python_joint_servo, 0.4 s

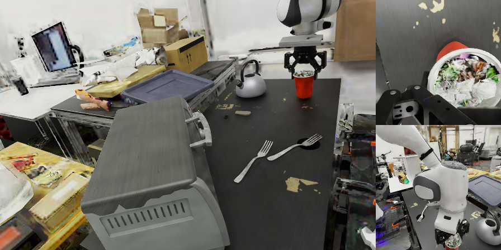R joints -45 26 -6 -124 6 149 43, 353 -430 80, -1 4 -100, 99 -17 -2, 80. Camera 233 550 468, 52 -71 -48, -85 -49 -20
arm.servo_j([-0.782, 0.454, -0.101, -2.156, 0.098, 2.595, 0.756])
arm.gripper.move(0.080)

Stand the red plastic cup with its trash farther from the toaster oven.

arm.servo_j([-0.782, 0.474, -0.110, -2.153, 0.092, 2.644, 0.756])
arm.gripper.move(0.039)
